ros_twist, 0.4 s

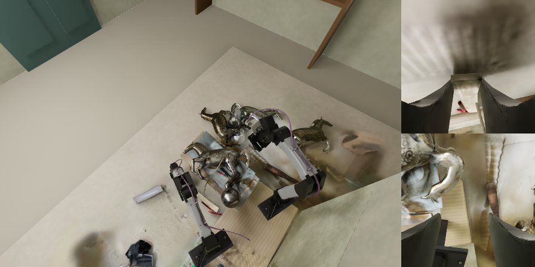R 297 -261 206, 43 3 -90, 22 -97 7, 60. L 388 146 -232, -15 -24 -96, 26 -95 19, 33. Camera 17 285 1257, 42 -25 -87, -51 -86 0

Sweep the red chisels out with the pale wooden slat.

right_twist: {linear: {x: 0.000, y: 0.000, z: 0.000}, angular: {x: 0.00, y: 0.00, z: 0.00}}
right_gripper: {position: 0.060}
left_twist: {linear: {x: 0.009, y: 0.043, z: 0.026}, angular: {x: 0.16, y: -0.02, z: -0.04}}
left_gripper: {position: 0.000}
